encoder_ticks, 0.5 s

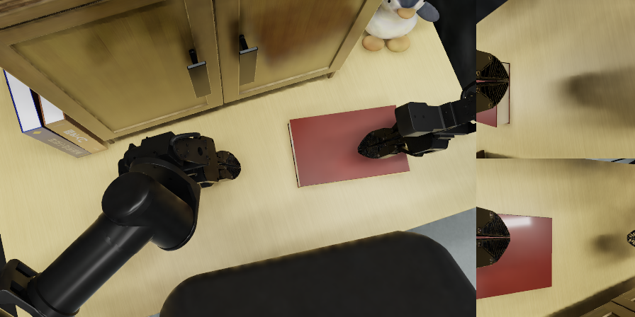R joints 39 -77 5 -114 -17 5 37, 233 -285 141, 8 54 -84, 99 -16 -1, 0. L joints -20 30 -59 -117 155 -50 65, 278 -14 140, -8 -46 -88, 99 -16 0, 0. Camera 147 16 969, 17 -5 -98, -30 -95 0
2488,1167,2103,748,1860,2107,2467,0,1818,2392,1372,719,3807,1475,2792,0

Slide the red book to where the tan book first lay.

2421,1199,2138,776,1872,2106,2500,0,1811,2378,1389,753,3816,1506,2792,0
